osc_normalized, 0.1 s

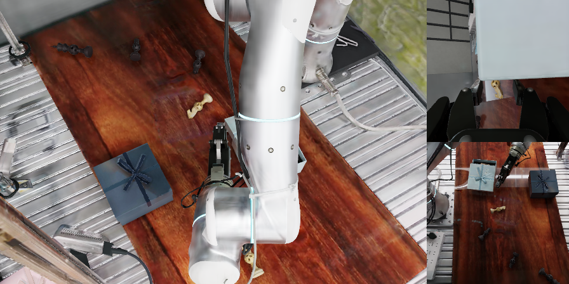R 357 117 59, -49 -79 -37, 8 38 -92, 45. Camera 637 550 1007, -23 -39 -89, -88 47 2

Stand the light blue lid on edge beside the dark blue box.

[0.000, 0.000, 0.000, 0.000, 0.000, 0.000, 0.08]
